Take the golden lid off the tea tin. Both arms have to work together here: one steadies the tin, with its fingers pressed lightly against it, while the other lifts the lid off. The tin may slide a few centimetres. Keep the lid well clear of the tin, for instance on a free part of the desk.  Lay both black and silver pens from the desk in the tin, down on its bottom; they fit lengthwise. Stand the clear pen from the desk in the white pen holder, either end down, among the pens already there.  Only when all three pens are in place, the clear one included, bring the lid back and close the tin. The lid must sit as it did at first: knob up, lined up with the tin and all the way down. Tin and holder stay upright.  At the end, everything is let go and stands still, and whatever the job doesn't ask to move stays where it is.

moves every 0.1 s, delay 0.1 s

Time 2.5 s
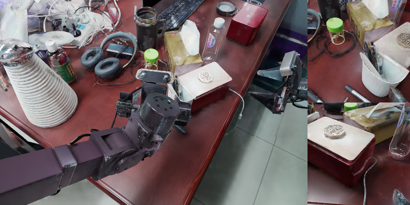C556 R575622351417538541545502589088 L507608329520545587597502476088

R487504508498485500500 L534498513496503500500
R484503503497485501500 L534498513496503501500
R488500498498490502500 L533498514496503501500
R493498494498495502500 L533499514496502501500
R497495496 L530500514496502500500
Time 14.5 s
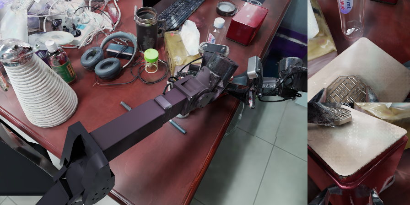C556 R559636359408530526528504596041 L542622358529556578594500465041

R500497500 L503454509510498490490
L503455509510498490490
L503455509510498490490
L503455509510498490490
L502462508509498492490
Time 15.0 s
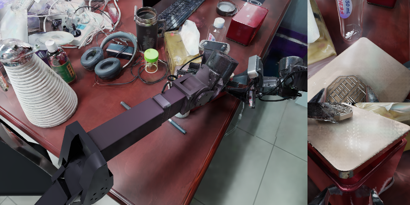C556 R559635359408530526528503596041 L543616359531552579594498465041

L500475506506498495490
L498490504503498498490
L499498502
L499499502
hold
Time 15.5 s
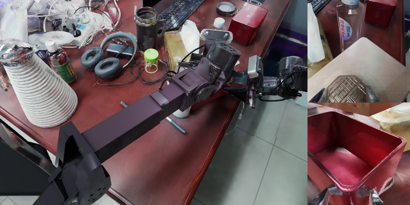C556 R559635359408529526528503596041 L543610361532546583594495466041

hold
hold
R511498496 L493490496500502500490
R523494493 L486480491501503500490
R528494484501498495500 L480473487502505499490
R526499475501496490500 L477472485503505497490
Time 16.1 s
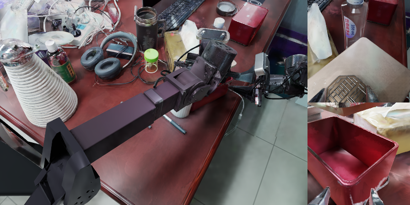C556 R566630357408529526528501596041 L538605357534546582593496464041

R511504466501494486500 L476480483502506498490
R498505461502493484500 L476486483502506499490
R488503463504492483500 L476488482501506499490
R484505466504492483500 L475488482501506498490
R479507470504493483500 L474488481502507498490
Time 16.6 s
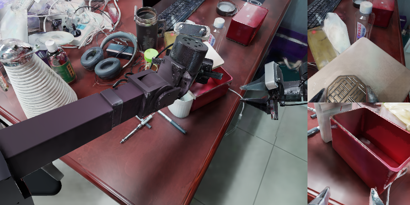C556 R564629341413546519517491598041 L524597349540544581590495458041

R478508472504493483500 L474490481502507499490
R477507475504494483500 L475491481502506499490
R476508476503494484500 L475492481501506499490
R475508479503495484500 L475494481501507499490
R475509480503495484500 L474495480501507499490
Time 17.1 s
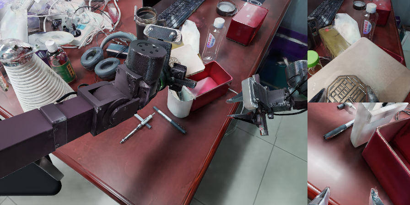C556 R550628328423563514502480598041 L509592340546541579587495451041

R474508482503496483500 L474496480501507499490
R474508483503496483500 L475496480501507499490
R473508486503496483500 L475497481501507500490
R473508487503496483500 L475499480501507500490
R473508488503496483500 L474500480501507500490
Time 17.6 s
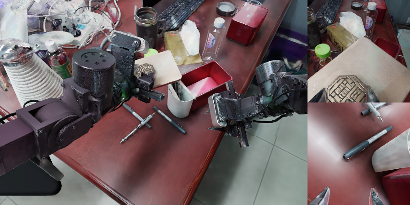C556 R534628319438577511486475596041 L493589330552539576583496445041

R473508489503497484500 L475500480501507499490
R473508491504497484500 L475500480501507499490
R472507493504497483500 L475501479501507500490
R471505496505497483500 L475503479500507500490
R472506497505497483500 L475506478499507500490
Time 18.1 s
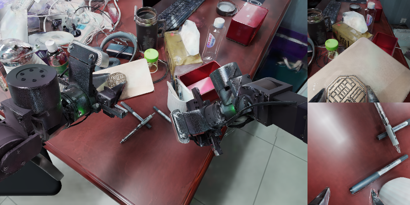C556 R517628314454588512470472591041 L478587321558534574580497440041

R473508497504497483500 L475507478499508500490
R473507498504497483500 L475507478499508501490
R472507500505496482500 L475507478499508501490
R472507501505496482500 L476508478499508500490
R473507502505496482500 L476509478499509500490
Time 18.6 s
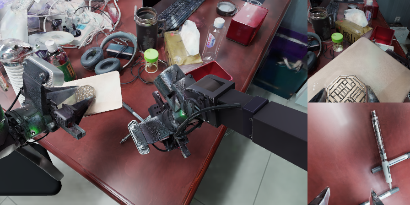C556 R501629312471595514456474586041 L465587313562533571576498435041

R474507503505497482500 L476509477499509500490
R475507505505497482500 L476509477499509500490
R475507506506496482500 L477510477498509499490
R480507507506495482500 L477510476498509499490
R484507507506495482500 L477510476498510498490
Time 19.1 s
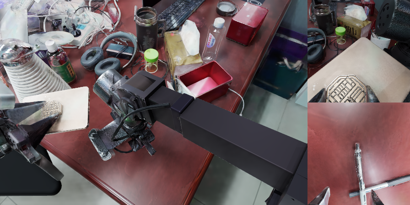C556 R482630313492598520442480579041 L448588303567531568571500430041

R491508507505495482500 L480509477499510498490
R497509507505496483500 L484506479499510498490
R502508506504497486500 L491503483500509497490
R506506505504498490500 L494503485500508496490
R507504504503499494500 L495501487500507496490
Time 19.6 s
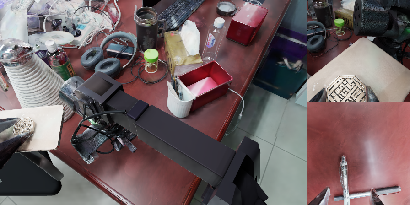C556 R476632314507597523435487575041 L437591296571532563566500425041

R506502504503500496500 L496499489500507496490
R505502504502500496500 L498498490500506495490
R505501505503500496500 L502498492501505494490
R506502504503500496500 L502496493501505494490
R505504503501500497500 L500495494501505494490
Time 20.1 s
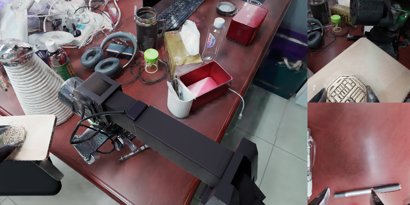C556 R478632315509596525435487575041 L434593293573533559562502422041

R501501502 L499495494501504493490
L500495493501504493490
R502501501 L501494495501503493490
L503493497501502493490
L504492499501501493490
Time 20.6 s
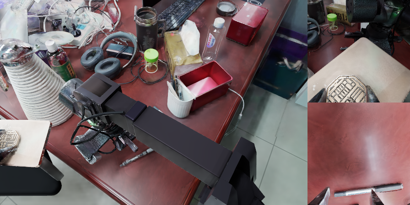C556 R478632315510596525434487574041 L432593291575534556559503419041

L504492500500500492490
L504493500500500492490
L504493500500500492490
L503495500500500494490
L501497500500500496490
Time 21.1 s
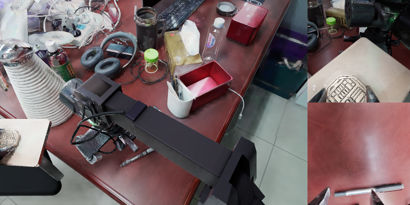C556 R478632315510596525434487574041 L432592291577530556559501419041

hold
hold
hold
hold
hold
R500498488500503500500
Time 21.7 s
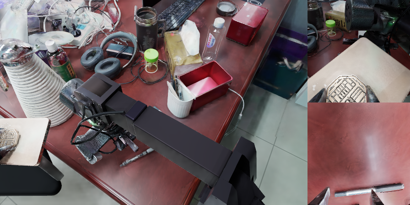C556 R478632315510596525434488574041 L433591291578528556559499419041

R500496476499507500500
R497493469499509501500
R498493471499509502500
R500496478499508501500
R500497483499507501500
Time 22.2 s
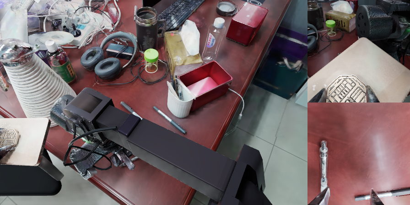C556 R478632305514596522441490580041 L433591291578528556559499419041

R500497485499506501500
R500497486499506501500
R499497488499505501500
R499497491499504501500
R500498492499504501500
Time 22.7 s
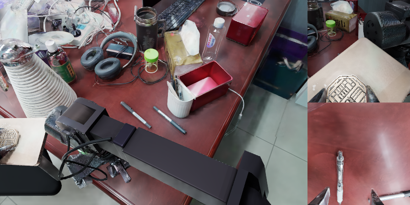C556 R479632299516597520447491585041 L433591291578528556559499419041

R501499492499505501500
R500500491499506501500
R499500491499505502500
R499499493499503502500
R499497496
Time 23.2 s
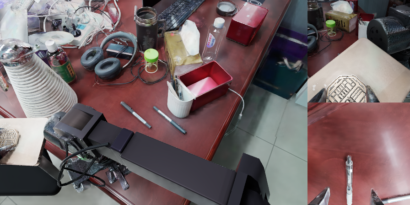C556 R480634296517597518453492588041 L433591291578528556559499419041

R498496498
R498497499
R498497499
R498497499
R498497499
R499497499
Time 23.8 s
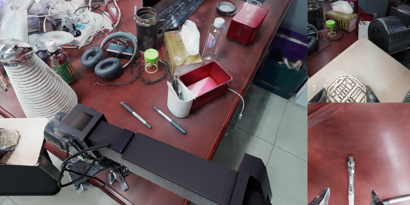C556 R479633295517597518453492588041 L433591291578528556559499419041

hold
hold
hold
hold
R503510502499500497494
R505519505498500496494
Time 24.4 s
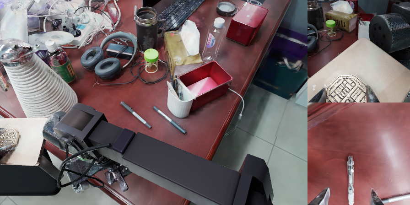C556 R479633295516597518454491588039 L433591291578528556559499419041

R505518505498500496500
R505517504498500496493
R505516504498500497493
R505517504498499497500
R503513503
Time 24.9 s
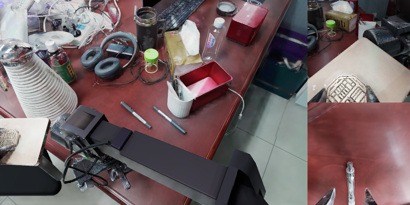C556 R481639297520597515455495589030 L433591291578528556559499419041

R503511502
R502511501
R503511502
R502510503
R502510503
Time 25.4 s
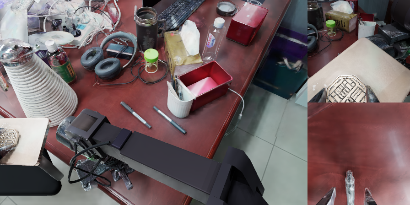C556 R482643298521597514454497589029 L433591291578528556559499419041

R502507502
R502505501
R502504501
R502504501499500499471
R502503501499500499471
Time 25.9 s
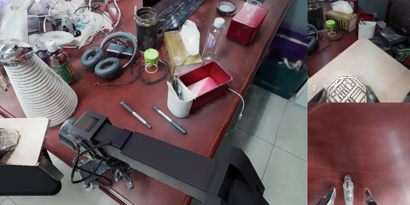C556 R482645298521597514454497589015 L433591291578528556559499419041

R501502500500500499486
R501503500500499499493
R501503500500499499493
R501502500500500499493
R501502500
R501502500
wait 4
R500489500
R500477500
R504465502499503506493
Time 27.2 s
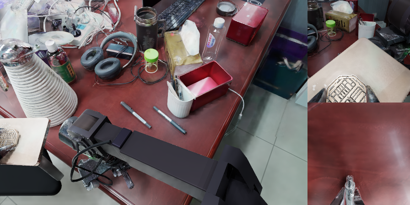C556 R482644298522597514454498589009 L433591291578528556559499419041

R508460504499505513493
R513460508498508518493
R515462513499509521493
R516466514499509522493
R516467515499509523493
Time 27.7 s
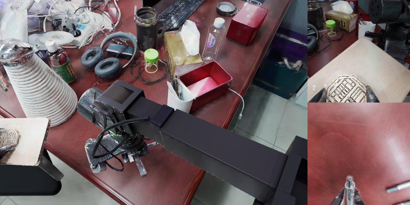C556 R490629302505599510466492594009 L433591291578528556559499419041

R515467515499508523493
R515467516499508523493
R515467517499508523493
R515466517499508524493
R515466518499507524493
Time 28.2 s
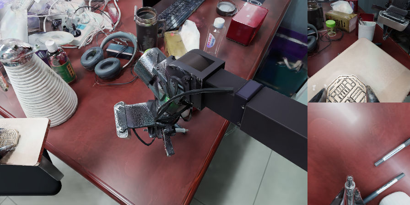C556 R501617310474596508486488598009 L433591291578528556559499419041

R514465518500507523493
R513465518500507523493
R513465519500508523493
R512465520500508523493
R512464521500508523493
